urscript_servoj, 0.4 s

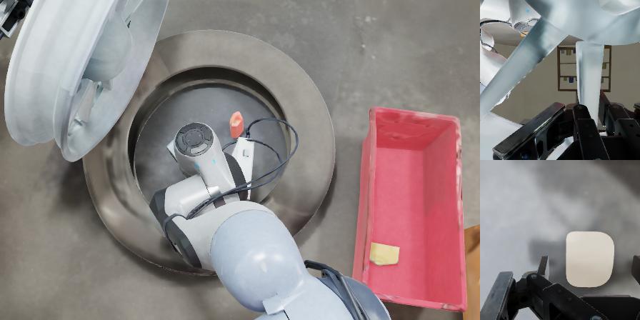R joints 39 33 -2 -112 -1 145 -61, 498 58 25, 2 -4 -100, -99 -15 -1, 88. L joints 22 35 -2 -66 -71 62 109, 631 256 483, -18 -96 -19, 98 -19 0, 17. Camera 200 -78 1163, 32 7 -94, 22 -98 0
servoj([0.6782, 0.5765, -0.0416, -1.9617, -0.0189, 2.5386, -1.0631]) # right
rq_move(0) # right
servoj([0.3849, 0.6110, -0.0332, -1.1555, -1.2375, 1.0881, 1.8991]) # left
rq_move(207) # left

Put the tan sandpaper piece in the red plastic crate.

servoj([0.6533, 0.6167, -0.0122, -1.9426, 0.0302, 2.5632, -1.0902]) # right
rq_move(254) # left
